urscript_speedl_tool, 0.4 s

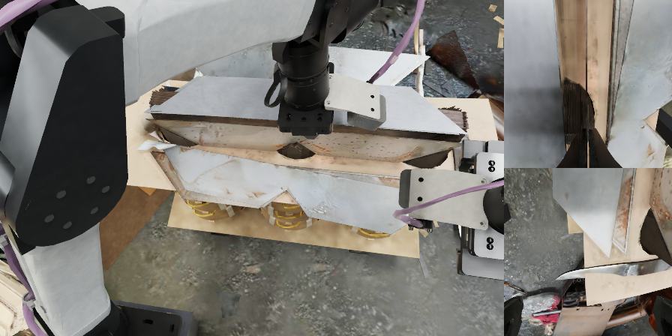R 227 430 120, 4 97 23, 15 -23 96, 89. L 51 467 258, 13 99 -8, -14 -6 -99, 1. Camera 542, -7 92 39, 100 8 0

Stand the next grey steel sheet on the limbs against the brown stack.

speedl(in_tool([0.000, -0.002, 0.001, -0.01, -0.01, 0.01]), a=5) # right
rq_move(0) # right
speedl(in_tool([-0.001, 0.000, 0.001, 0.00, 0.00, 0.01]), a=5) # left
rq_move(231) # left
